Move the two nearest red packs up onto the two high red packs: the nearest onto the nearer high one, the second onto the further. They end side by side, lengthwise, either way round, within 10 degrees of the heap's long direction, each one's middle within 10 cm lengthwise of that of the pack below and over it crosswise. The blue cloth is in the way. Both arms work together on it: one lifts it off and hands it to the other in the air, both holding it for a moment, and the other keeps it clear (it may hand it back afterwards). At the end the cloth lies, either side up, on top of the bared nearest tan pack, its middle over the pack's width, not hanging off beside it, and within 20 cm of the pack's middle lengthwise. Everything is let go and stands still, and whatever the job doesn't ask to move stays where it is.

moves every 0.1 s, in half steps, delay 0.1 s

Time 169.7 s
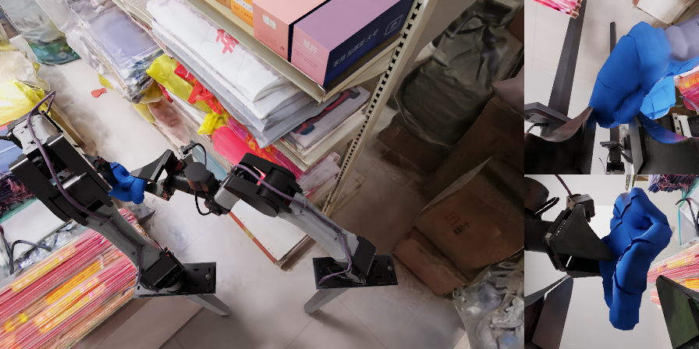C562 R411696355406496534496600501087 L394695347514599495534500594032

R477530499494500487500
R481526499494500489500
R481526499495500490500
R479524498495500490500
R477524498495500490500
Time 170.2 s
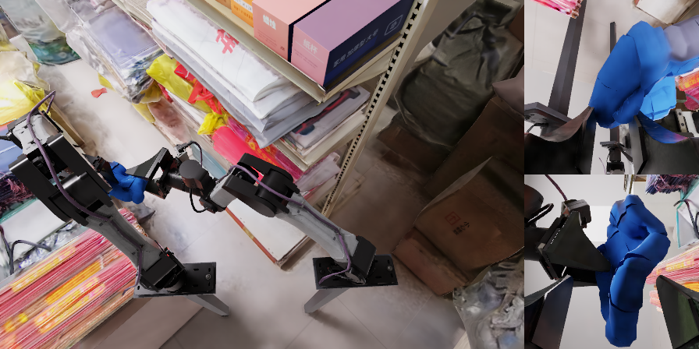C562 R408697357406497534497600501087 L394695347514599495534500594032

R482522495495500490460
R488522493497500490460
R491516490497500492460
R491504490499500497460
R491500490499500497460
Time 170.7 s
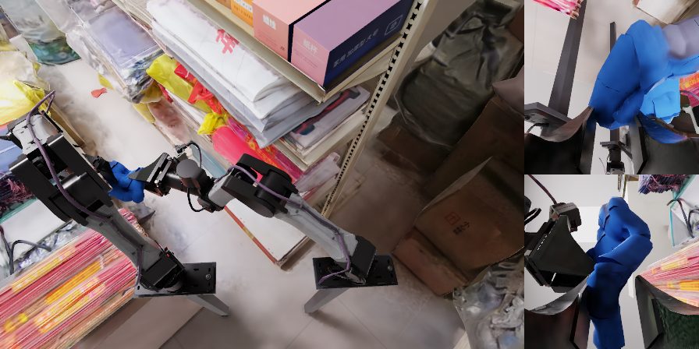C562 R406700358406501534501600499038 L394695347514599495534500594032

R491498490501500498468
R491498490501500498470
R493498491501500498470
R493498491501500498470
R494498493
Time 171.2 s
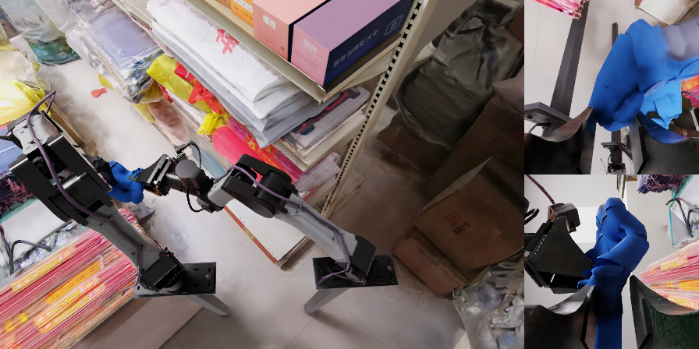C562 R406700357406502534501600498031 L394695346513599494534501594032

R496498494 L504502501
R498496495 L506500502
R498496495 L506500502
R498496495 L506500502
R500496496 L506500502
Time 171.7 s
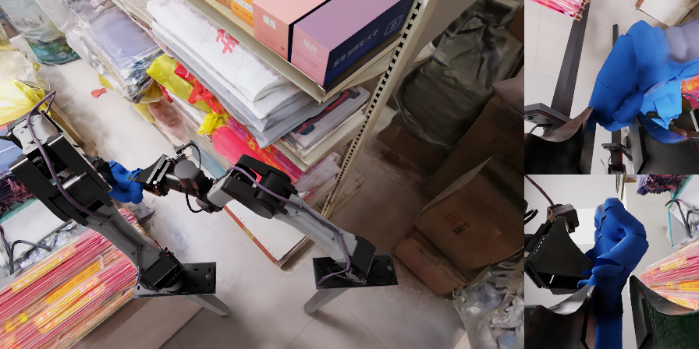C562 R406700357406503535502600498030 L393695346512599494534501594032

R500496496 L506500502
R500496496 L506500502
R500496496 L506500502
R500496496 L506500502
R500496496 L506500502
R500496496 L506500502
R500496496 L504500501
R500496496 L504500500
R500496496
R499496497
R499496497
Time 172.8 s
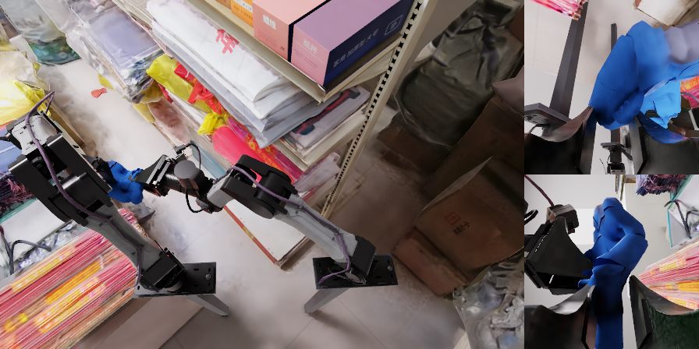C562 R406700357406503535502600499030 L393695346513599495534500594032

R500498496
R500498496 L503502499500500500524
R499498497 L503502499500500500524
R499496497 L503502499500500500522
R501486503 L495502496
R507484516502502507490 L491502495495500507500
R507482520502504507490 L491502495495500507500
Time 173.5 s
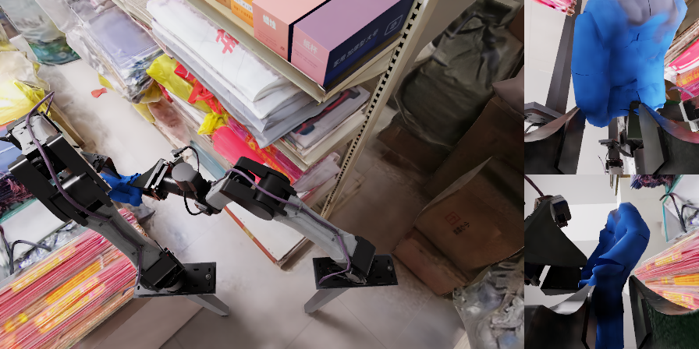C562 R405702354406506533505600498030 L395695347516599497533497594055

R507482520502504507490 L491502495495500507500
R507482520502504507490 L490488494496500509500
R505484515502504507490 L489474496496500509500
R504484512504502506490 L488446498499502513500
R502488507506500500490 L485416501502502518500
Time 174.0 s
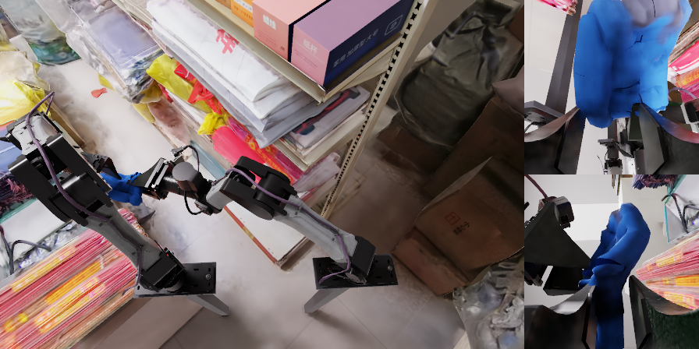C562 R405701355406504533504600499030 L395695347516599496533499595055

R501496503508500497490 L481402504505502521500
R500502500516498487490 L474390496506500524500
R498502499527496480490 L472384483505498526500
R500502500525496480490 L476402478502496522500
R498510499530496473490 L464422454500490522500
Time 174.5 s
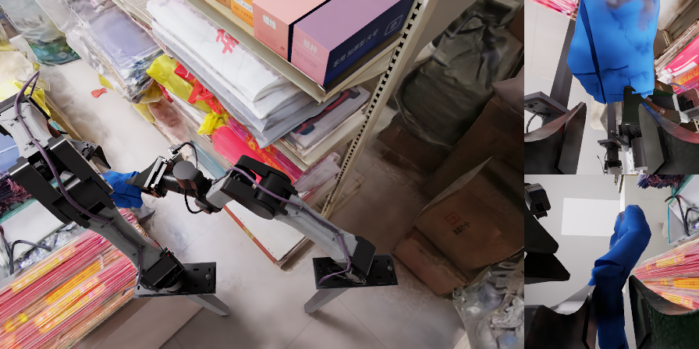C562 R404698354405500530503600508029 L392682349508600500533498594055

R499524497535496466490 L450438435498484521500
R500532500528498468490 L452452441497486518500
R501534498526496467490 L444466435497484518500
R501536498524496466490 L442474434499486519500
R501532496526496465490 L433482425498484521500
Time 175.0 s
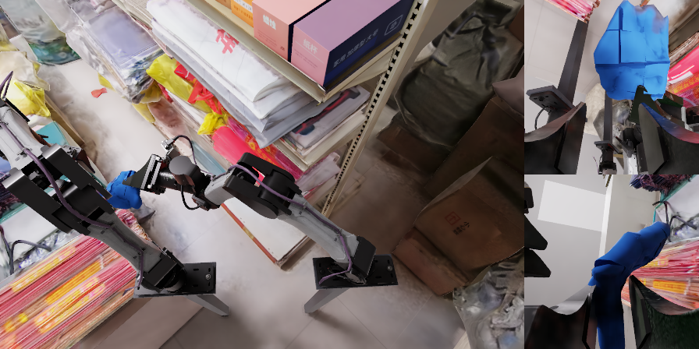C562 R404696353404503527511596526029 L386677341504600499524500597055

R501528498520498471490 L442482434498488521500
R499524497522498472490 L442494439498488521500
R500524496524496471490 L438504439499488523500
R500524496528496468490 L429510429499486523500
R498518495521496474490 L435502440499488523500
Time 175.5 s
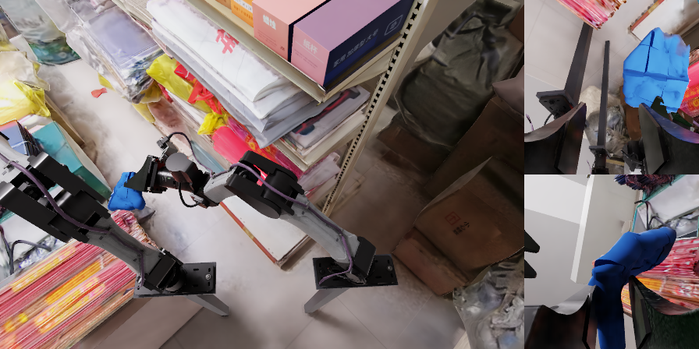C562 R405698353404510526520590540029 L378679329501600498511502599055

R497514492523496475490 L434506444499488525500
R495516490524494473490 L436516445496488526500
R495518485527494470490 L431526435496486526500
R494516487522494472490 L436514443497488525500
R497514486524494473490 L433516446496488526500
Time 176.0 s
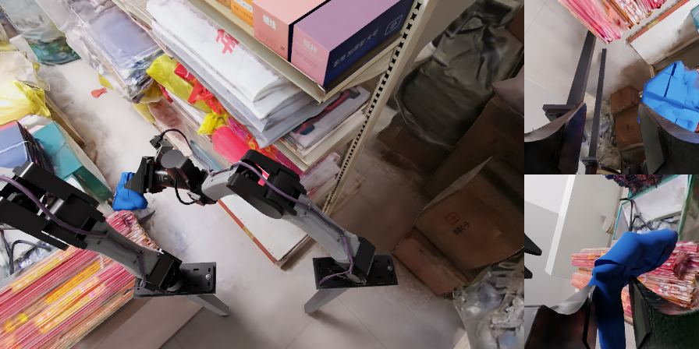C562 R404698353404515524526581553029 L370686319498600496499504600055

R498516489526494472490 L432524448496486526500
R501518487529494470490 L430538436494484526500
R500516489523496475490 L437526446495486524500
R500516489524496473490 L435532447493486523500
R499514491526498472490 L433542446493486523500
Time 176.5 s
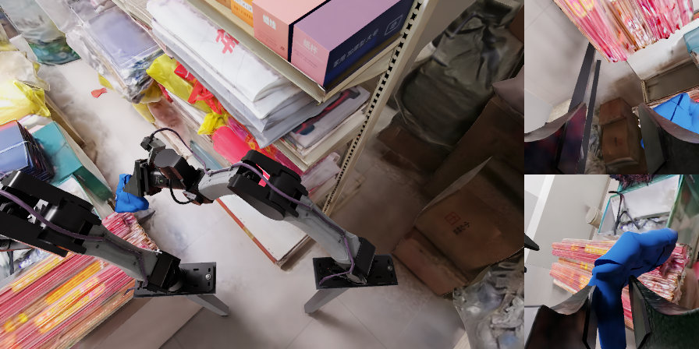C562 R404698351405520522530570565029 L363692310491600495487503599055

R501514492529498469490 L432556437492482521500
R502512494524498473490 L440548444492484516500
R503514497525500473490 L437550446491484518500
R506516500526502472490 L435554447493482519500
R506518500529502469490 L432562437492478521500
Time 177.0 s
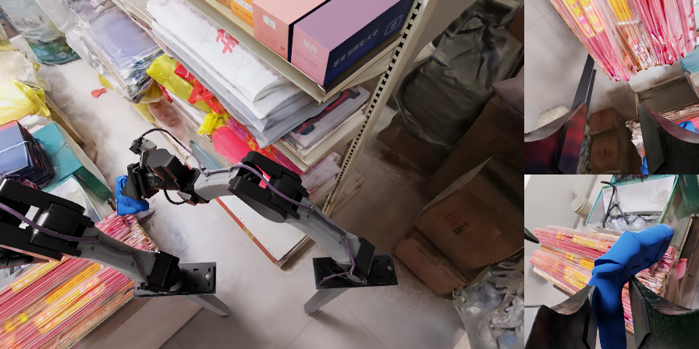C562 R403698349405525520531557576029 L357701302487599494478503597055

R504514500524502473490 L442550445492482516500
R506510500526502472490 L441550443491480518500
R508512501529502470490 L436550443490480520500
R508512501531502469490 L434562433490476520500
R508512501526502472490 L443550441492480516500
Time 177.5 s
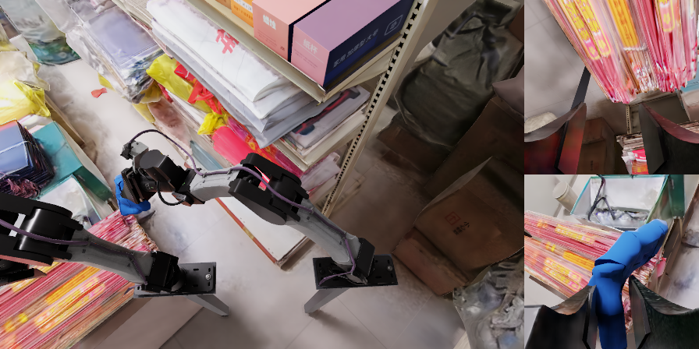C562 R402699348407530520532543584029 L351712295484598491467503594055

R511512500528502472490 L444550440491480518500
R512514502529502470490 L440550440490480520500
R512512502532502467490 L434560432490476520500
R510510502528502472490 L447550438490480515500
R513510501528502472490 L443550437490478515500
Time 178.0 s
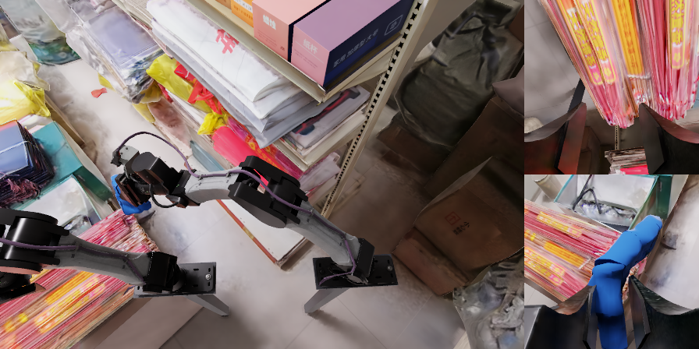C562 R401699347409535522532527591029 L345724287481597488456503590055

R514516501529502470490 L435546436490478520500
R514514501529502469490 L426554431489476522500
R514510503525502473490 L430538436489478522500
R516512504520504476490 L425528439489480524500
R518516505516506476490 L426518443489482524500
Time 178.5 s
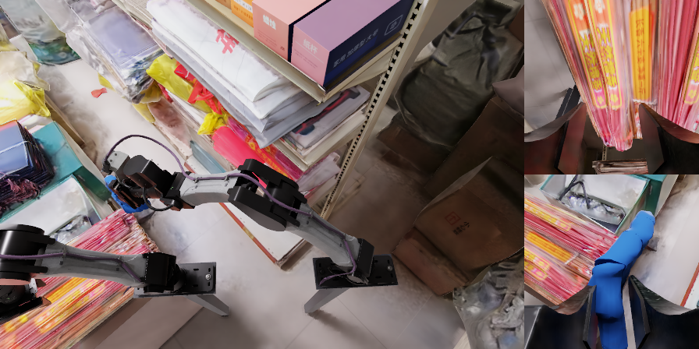C562 R400698345411538524530512595029 L342736279482597485446503584055

R517514507513506477490 L426518443489484524500
R515512506512506481490 L436518445488484519500
R516514504512506481490 L445516449489486517500
R516516502510506480490 L445510453489486517500
R516516502509506482490 L451502460490490515500
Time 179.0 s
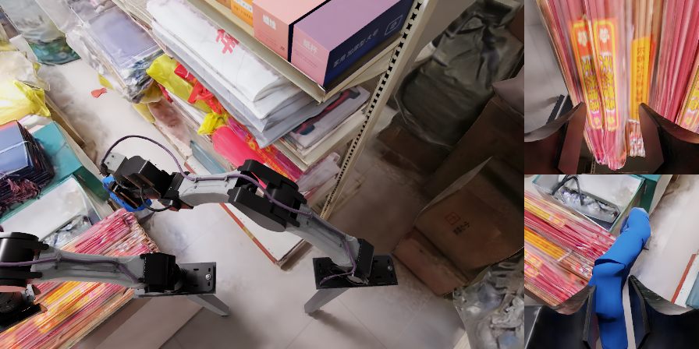C562 R401698346412540525530506595029 L337742275479596483440501580055

R514514501506504485490 L451500460490490515500
R514512503502504488490 L454502458488490515500
R511508504501504492490 L455504457488490515500
R506502502 L455508457488490515500
L457504457490490513500
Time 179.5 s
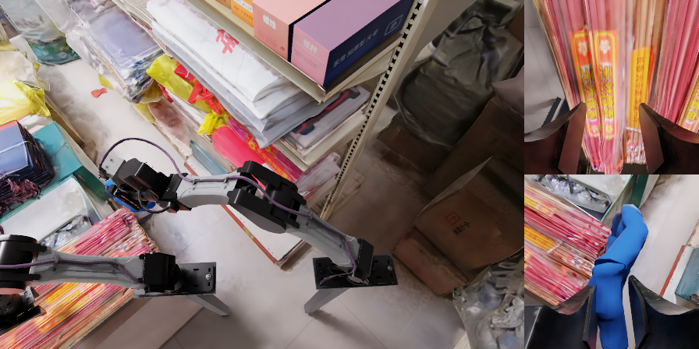C562 R403701346416546529533501594028 L335744273478596482438501578055

R499494497 L458500460490492513500
R496494499 L459494463490492513500
R497494497 L459492467490494513500
R496496499 L461494468489494513500
L461494468489494513500
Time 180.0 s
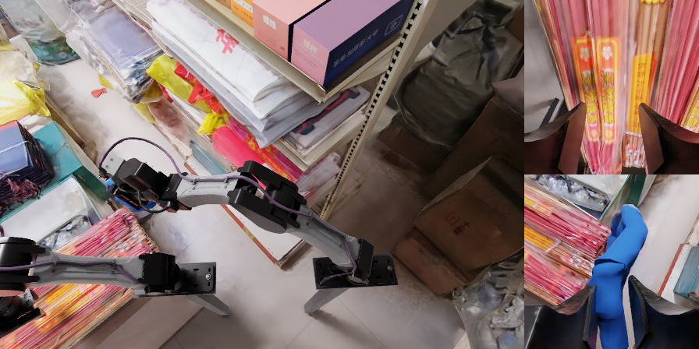C562 R403700346416546529533500594028 L334745272477596481437500577055

L468494472491494512500
L482496480493496506500
L491498490
hold
hold
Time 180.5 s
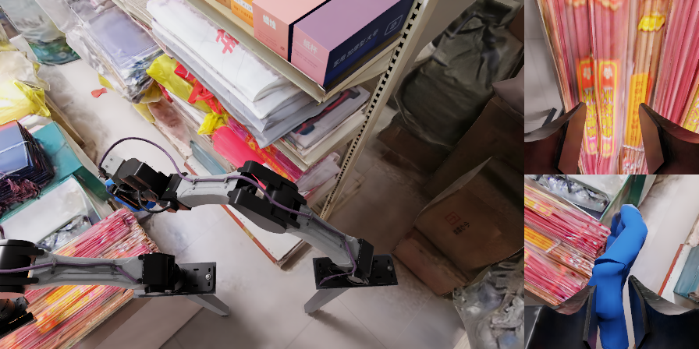C562 R403700346416546529533500594028 L329744268473593476434501576055

hold
L503500503
L503500503
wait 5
L503512503
L505522504
L505544504
L507558505
L507562505
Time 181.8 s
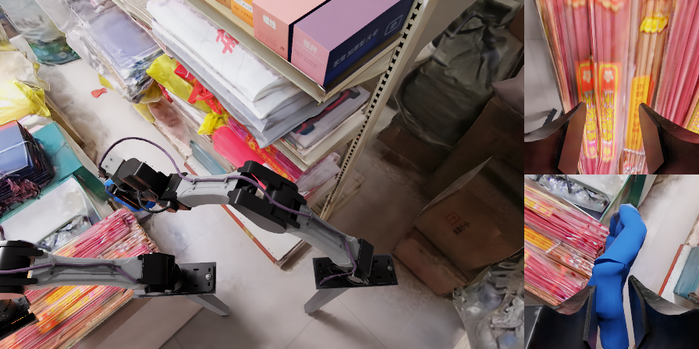C562 R403700346416546529533500594028 L330747268474593476434501575055

L505542504
L501532503
L497526501
L501530503
L505532504
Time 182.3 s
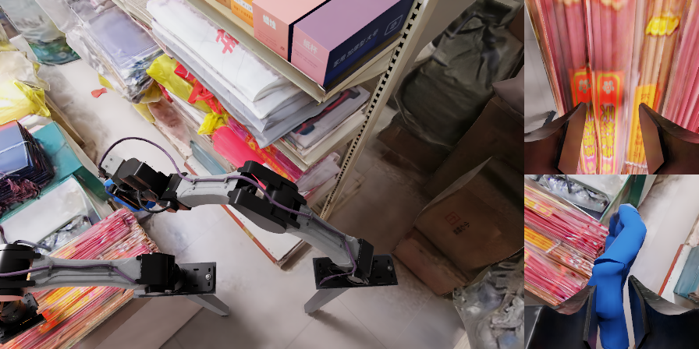C562 R403700346416546529533500594028 L330755268474593476434501575055

L503524503
L501520503
L499518502
L499522502
L499520502
